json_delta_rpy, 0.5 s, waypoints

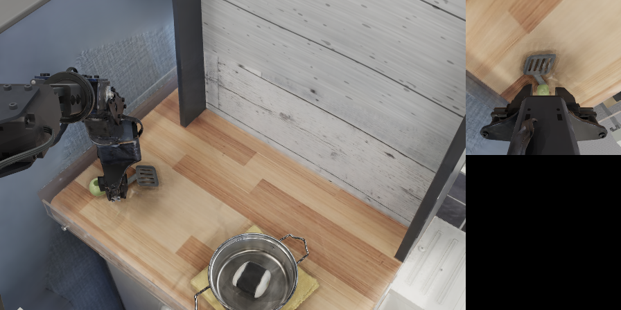R 259 186 17, -3 2 -100, -66 -75 0, 32. Camera 30 -175 610, 47 36 -80, 61 -80 0

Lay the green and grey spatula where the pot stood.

{"arm": {"position": {"x": 0.2, "y": -17.2, "z": 65.4}, "rotation": {"roll": -0.7, "pitch": 0.3, "yaw": 0.0}, "grip": 1.00}}
